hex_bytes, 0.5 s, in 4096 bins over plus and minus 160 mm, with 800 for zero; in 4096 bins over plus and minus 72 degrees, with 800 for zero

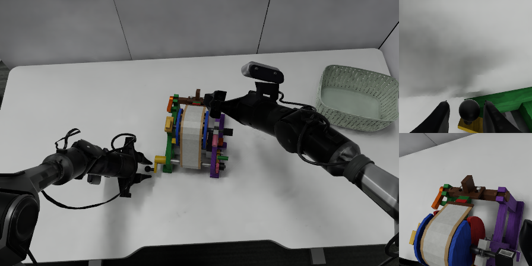R 52 631 375, -47 63 61, 85 51 13, 99. L -155 819 287, 46 87 19, 6 -24 97, 25. Camera 861, -2 90 43, 100 2 0

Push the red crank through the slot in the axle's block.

8008008008008008000017D08106FF800800800C09
